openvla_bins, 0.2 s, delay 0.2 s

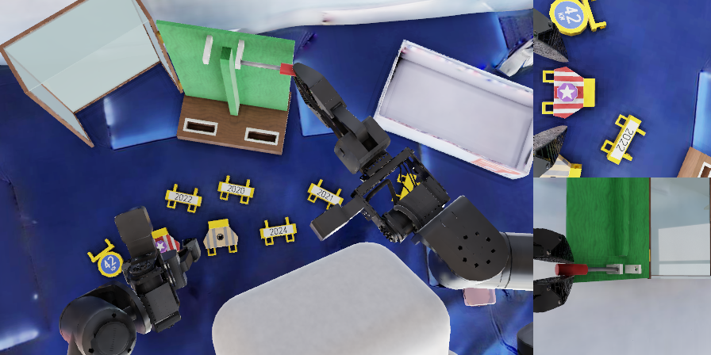R 47 -151 854, -62 -77 15, -1 -19 -98, 15. L -195 136 1119, -12 -19 98, 95 -32 5, 80. Camera 1132, 0 -19 -98

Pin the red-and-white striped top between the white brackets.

128 128 128 128 128 128 6 128 128 128 128 128 128 149
